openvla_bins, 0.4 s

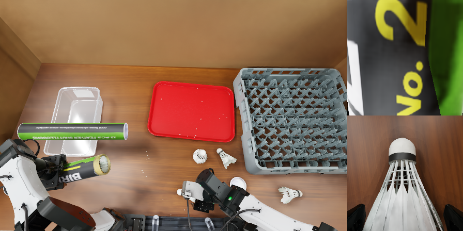R 87 319 804, -45 30 84, 18 -89 42, 74. L -402 218 725, 5 41 91, -16 -90 41, 68. Camera 891, 1 -41 -91

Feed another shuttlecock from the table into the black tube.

128 128 128 128 128 128 202 128 128 128 128 128 128 75
